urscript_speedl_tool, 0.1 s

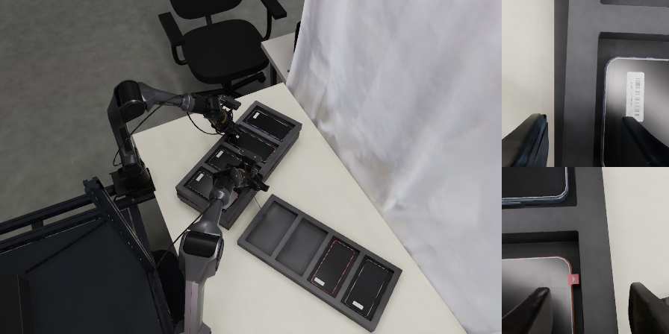R 16 1097 677, 38 77 52, 82 -2 -57, 41. L -82 1092 874, 19 93 30, 82 2 -57, 41. Camera 1200, 0 84 55, 100 0 0

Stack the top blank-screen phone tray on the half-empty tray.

speedl(in_tool([0.009, -0.006, 0.013, 0.03, 0.03, 0.02]), a=5) # right
rq_move(164) # right
speedl(in_tool([-0.001, 0.001, 0.024, 0.00, 0.00, 0.00]), a=5) # left
rq_move(167) # left
